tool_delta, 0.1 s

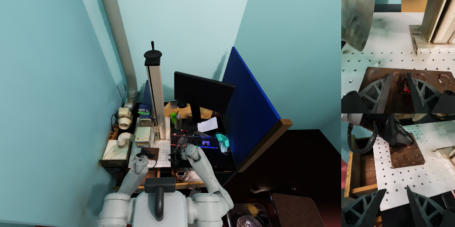R -39 1079 474, -68 71 18, 25 -1 97, 40. L -228 1132 571, 0 59 81, 100 0 0, 29. Camera 1163, -2 76 66, 100 2 0

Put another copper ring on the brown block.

R500500500500500500501 L503481478501499499501
